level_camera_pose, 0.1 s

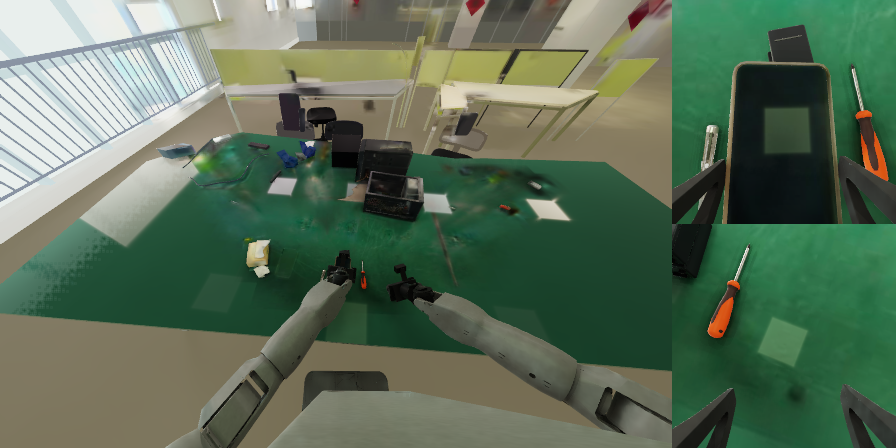R 267 828 315, -16 84 53, 96 1 28, 76. L 28 849 393, 7 82 56, 99 2 -14, 82. Base. Camera 959, 0 78 63, 100 0 0
R567707329484584553596501528076 L507712348507582556599502486082 B500500500

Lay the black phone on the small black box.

R573708324483583553595501530077 L509711354503583556600502493041
